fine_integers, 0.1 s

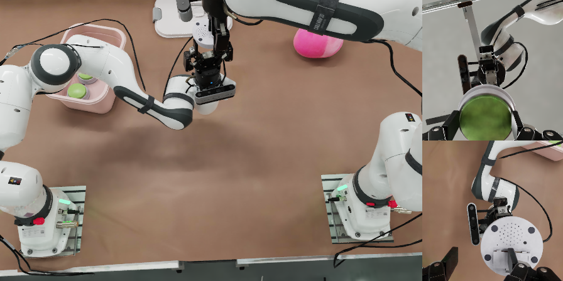R 288 -55 502, -1 6 -100, 99 12 0, 65. L 321 -41 461, 1 -4 100, 25 -97 -4, 66. Camera -272 -23 1195, 39 -1 -92, -5 -100 -1
28770,-5540,50219,-20531,-23170,-639,6459,32068,-4095,46086,-60,628,-28870,6627

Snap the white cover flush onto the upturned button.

28829,-6135,48948,-20994,-23096,-821,6441,32069,-4095,46086,-54,633,-28879,2750
